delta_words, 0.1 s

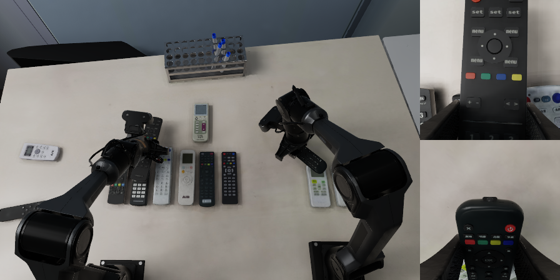R 223 818 324, 22 97 -12, 69 -6 72, 42. L -220 829 338, 5 92 38, 99 0 -15, 48. Camera 886, -3 92 40, 100 4 0

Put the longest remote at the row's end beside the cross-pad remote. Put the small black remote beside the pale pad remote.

R left 36 up 8 near 28 tipaway 1 cw 22 tipleft 5 close 16 L left 69 up 8 near 26 tipaway 2 ccw 2 close 15
